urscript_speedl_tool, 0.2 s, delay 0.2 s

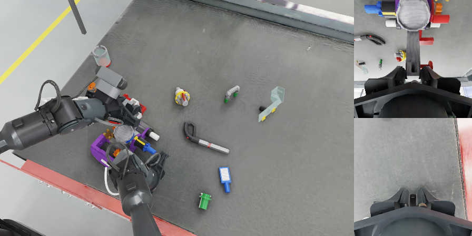R -64 730 203, 17 97 18, -57 25 -78, 11. L -134 589 377, 40 72 57, -83 1 56, 26. Camera 760, 0 87 49, 100 0 0

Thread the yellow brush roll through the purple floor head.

speedl(in_tool([-0.030, -0.002, 0.000, 0.00, 0.00, 0.00]), a=5) # right
rq_move(255) # right
speedl(in_tool([0.000, 0.000, 0.000, 0.00, 0.00, 0.00]), a=5) # left
rq_move(255) # left
